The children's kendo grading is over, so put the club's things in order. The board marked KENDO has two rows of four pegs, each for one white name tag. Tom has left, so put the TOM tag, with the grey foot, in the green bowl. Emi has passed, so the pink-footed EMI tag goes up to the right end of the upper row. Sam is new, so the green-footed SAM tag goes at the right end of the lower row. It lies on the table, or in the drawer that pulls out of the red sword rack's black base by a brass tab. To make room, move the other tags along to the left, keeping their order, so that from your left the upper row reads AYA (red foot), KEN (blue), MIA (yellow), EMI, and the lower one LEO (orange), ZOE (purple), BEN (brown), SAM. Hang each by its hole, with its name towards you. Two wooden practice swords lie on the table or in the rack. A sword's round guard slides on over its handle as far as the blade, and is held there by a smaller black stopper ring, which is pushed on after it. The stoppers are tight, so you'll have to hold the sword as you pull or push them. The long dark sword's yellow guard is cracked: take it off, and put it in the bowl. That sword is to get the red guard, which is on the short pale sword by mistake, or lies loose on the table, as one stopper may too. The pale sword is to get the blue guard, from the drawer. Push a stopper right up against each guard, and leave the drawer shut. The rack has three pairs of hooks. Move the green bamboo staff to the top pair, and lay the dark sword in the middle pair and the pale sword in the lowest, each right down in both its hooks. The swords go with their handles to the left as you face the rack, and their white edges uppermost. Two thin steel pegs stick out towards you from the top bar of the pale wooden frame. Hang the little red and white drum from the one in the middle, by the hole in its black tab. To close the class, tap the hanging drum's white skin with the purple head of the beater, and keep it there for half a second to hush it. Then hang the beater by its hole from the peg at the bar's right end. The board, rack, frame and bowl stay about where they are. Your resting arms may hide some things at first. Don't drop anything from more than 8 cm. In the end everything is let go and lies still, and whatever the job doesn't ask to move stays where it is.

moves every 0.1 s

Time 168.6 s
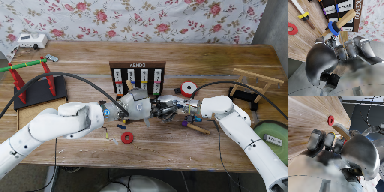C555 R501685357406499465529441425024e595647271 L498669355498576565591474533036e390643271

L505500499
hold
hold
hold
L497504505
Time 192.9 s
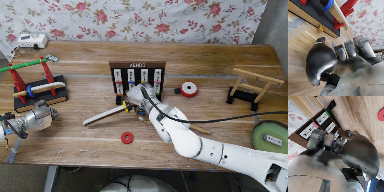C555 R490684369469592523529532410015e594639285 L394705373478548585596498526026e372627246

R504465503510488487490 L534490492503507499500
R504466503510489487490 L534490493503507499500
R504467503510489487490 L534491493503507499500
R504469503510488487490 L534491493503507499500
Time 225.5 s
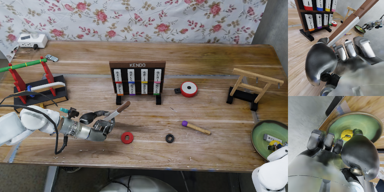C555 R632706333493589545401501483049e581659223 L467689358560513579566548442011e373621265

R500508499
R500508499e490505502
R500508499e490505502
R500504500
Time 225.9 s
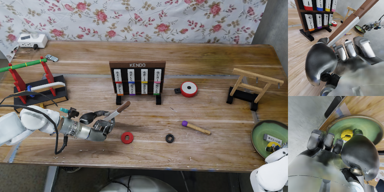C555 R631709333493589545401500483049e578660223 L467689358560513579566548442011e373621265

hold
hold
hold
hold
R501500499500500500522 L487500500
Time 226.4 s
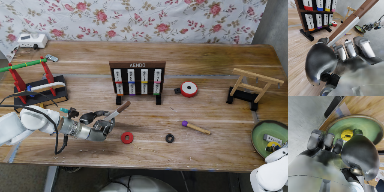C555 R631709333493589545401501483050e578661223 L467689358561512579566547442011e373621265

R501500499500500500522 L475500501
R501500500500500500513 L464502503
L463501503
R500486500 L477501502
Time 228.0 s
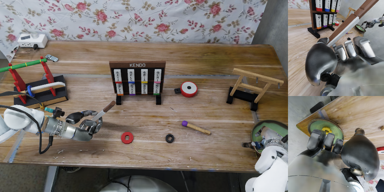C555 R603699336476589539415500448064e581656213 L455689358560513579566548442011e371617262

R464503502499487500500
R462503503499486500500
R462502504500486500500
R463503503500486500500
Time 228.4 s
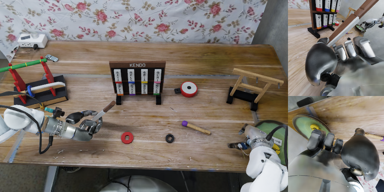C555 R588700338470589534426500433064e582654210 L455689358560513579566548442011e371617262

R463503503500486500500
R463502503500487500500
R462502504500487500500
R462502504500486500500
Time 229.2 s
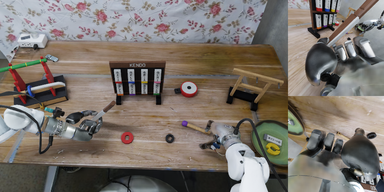C555 R561701340460589521453500412064e587653212 L455689358560513579566548442011e371617262

R463502505500487500500
R463502505500486500500
R463502505500486500500
R465502506500487500500
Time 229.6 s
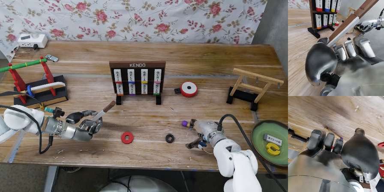C555 R545703341456589512472499404064e589654218 L455689358560513579566548442011e371617262

R464502506500486500505
R463502505501486500505
R464502505501487500500
R463502505500487500500
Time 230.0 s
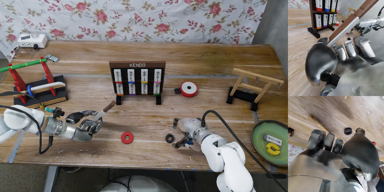C555 R533703342455589505488500401067e590655225 L455689358560513579566548442011e371617262

R464501506500486499500
R463501507500486500500
R464501507501487500500
R464501507501487500500
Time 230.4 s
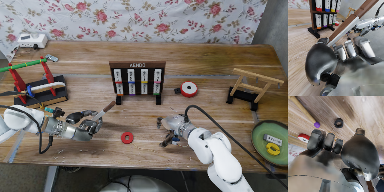C555 R518704344454589497507500400067e589657235 L455689358560513579566548442011e371617262

R464501506500486500500
R464501506500486500500
R464501508501487499500
R463501507501487500500
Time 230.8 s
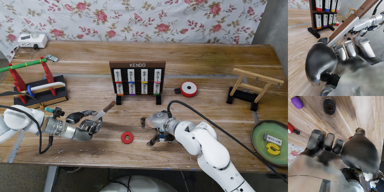C555 R503706345456589487527499404067e587659247 L455689358560513579566548442011e371617262

R477499505500492500500
R481499505500493500500
R479501504500492500500 Le499496503
R477501503501491500500 Le499496503
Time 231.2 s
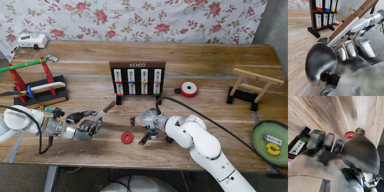C555 R495706346458589483537499407067e584659254 L455689358560513579566547442011e371617263

R486500503501495500500
R489499503500496500500
R488500502500496500500
R488500502500496500500
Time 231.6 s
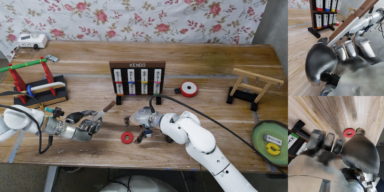C555 R490706347459589480543500410067e582660258 L454689358560513579566548442011e370616263

R490500501500496500500
R491500501500497500500
R492501501500497500500
R492501501500497500500
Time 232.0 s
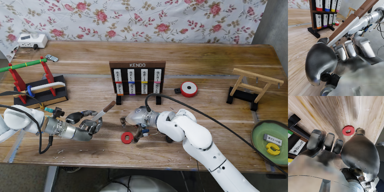C555 R487706347460589479547500412067e581660261 L455689358560513579566548442011e370616263

R492501501500497500500
R494500501
R497500500
hold
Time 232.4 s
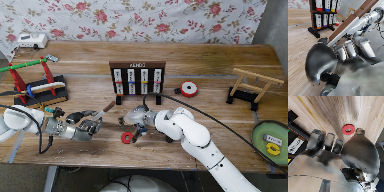C555 R485707347461589478549500413067e580660263 L455689358560513579566548442011e370616263

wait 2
R498507500
R497513501500499500500
R498515500500498500500
R499511500
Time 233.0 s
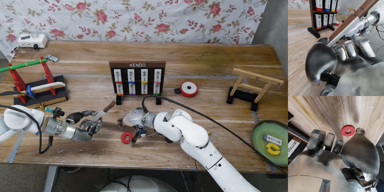C555 R484711348460589477550500414067e579660264 L455689358560513579566548442011e370616263

R501509500
R501508500
R501509500
R500509500
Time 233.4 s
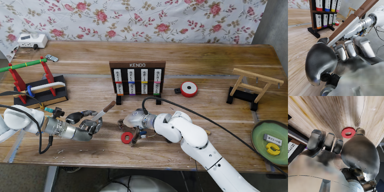C555 R484714348460589477550500414067e579660264 L455689358560513579566548442011e370616263

R500509499
R500507499
R500504499500500500463
R500502499500500500463
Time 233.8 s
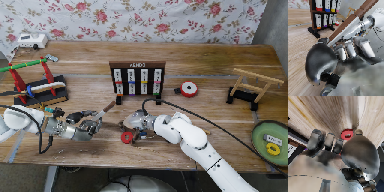C555 R484715348460589477550501414049e579660263 L455689358560513579566548442011e370616263

R500502499500500500487
R500501499500500500488
R501501499500500499488
hold
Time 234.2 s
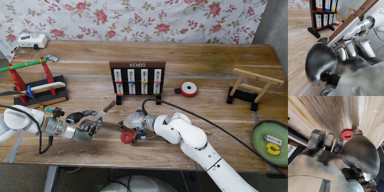C555 R484715348460589478550501414048e579660263 L455689358560513579566548442011e370616263

hold
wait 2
R500486500
R500471500
R503454503501502503490
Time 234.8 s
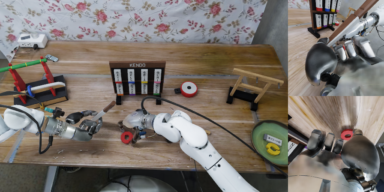C555 R484709346461589476550499414048e579660263 L455689358560513579566548442011e370616263

R508447506502504505490
R515445505503506507490
R518444503503507508490
R521444503503508508490
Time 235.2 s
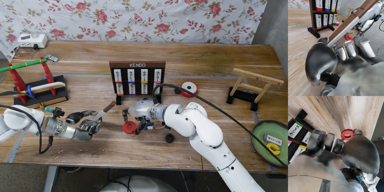C555 R489688347451585481543505410048e583659259 L455689358560513579566548442011e370616263

R521444503503509508490
R521444503503509509490
R520444502502508509490
R513444503503510510490e502500492
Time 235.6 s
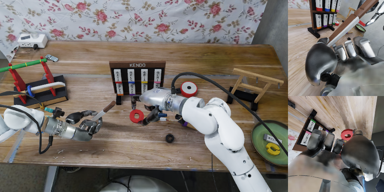C555 R496667348440579489531511406048e585659254 L455689358560513579566548442011e370616263

R505442504504511511490
R490447502503512513490
R480452503503513515490
R468458500503512515490
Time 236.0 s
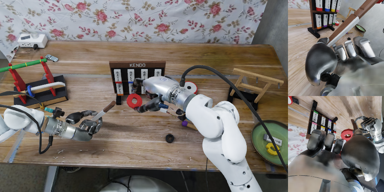C555 R493649350426568505510518402048e579662252 L455689358560513579566548442011e370616263

R463461499503511515490
R470475497502506511490
R481489498502502506490
R490498501501502503490
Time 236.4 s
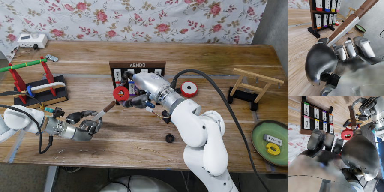C555 R484641350420558513499521402048e570665251 L455689358560513579566548442011e370616263

R491500501
R491500501500501502490
R493499502501502502490
R496499502
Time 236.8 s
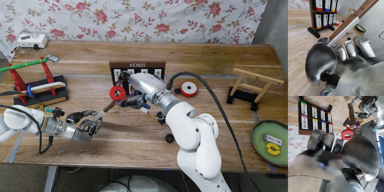C555 R481641350419556516496522402048e567666250 L455689358560513579566548442011e370616263

hold
hold
R501498501
R501498501
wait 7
R499502498
R498504496499500500490
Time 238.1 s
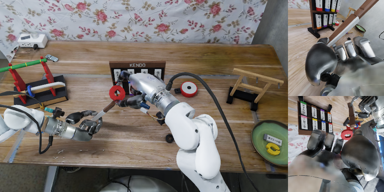C555 R481641350419556516496522402048e567666249 L455689358560513579566548442011e370616263

R498505496
R497505495
R497506494499500499490
R497505495
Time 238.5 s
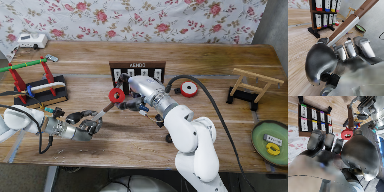C555 R481643349419556516495521402048e566666248 L455689358560513579566548442011e370616263

R497505495498499499490
R498506494
R498504496
R497505495
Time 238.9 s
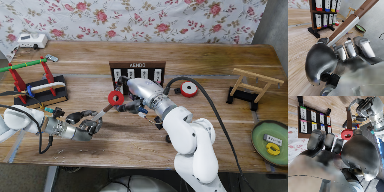C555 R480644348419557515496519402048e566666247 L455689358560513579566548442011e370616263

R497506495499501499490
R498506495
R496506496
R496507498
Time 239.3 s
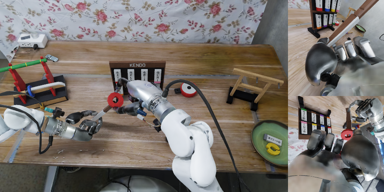C555 R479646347420557515495519402048e566666246 L455689358560513579566548442011e370616263

R496507498
R497507499
R497506500
R497507500
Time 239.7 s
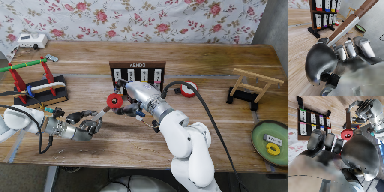C555 R478647347420557515495519402048e566666245 L455689358560513579566548442011e370616263

R496507499
R496507499
R496507500
R496509500
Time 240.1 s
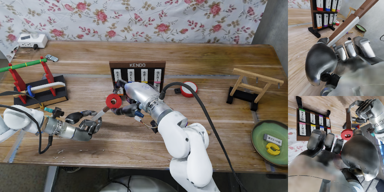C555 R478648348419557516495520402048e566667245 L454689358560513579566548442011e370616263

R500500500500500500490
R500500500 L502499499
hold
hold
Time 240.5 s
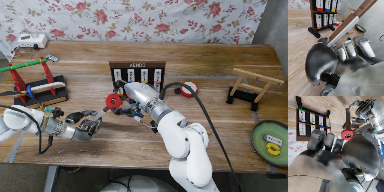C555 R477648348419557515495519402048e566667245 L454689358560513579566548442011e370616263

hold
R503495499
R506489497
R508485502
R507486508
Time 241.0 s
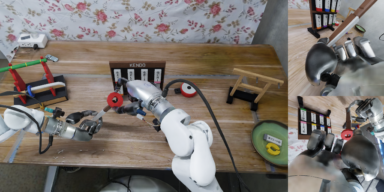C555 R479645348419557515495519402048e566666247 L455689358560513579566548442011e370616263

R507487512
R507487512500500499490
R505492508
R502495504
